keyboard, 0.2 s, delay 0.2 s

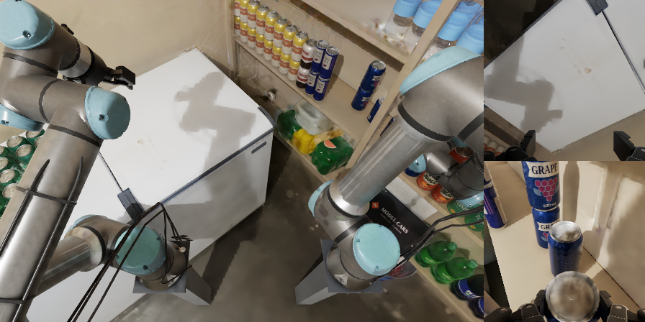R 592 857 690, -7 71 70, 99 0 10, 60. L -349 507 550, -2 87 50, -100 -1 -1, 87. Camera 977, -2 85 52, 100 2 0

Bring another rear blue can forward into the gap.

R> a7 s5 q2 x41
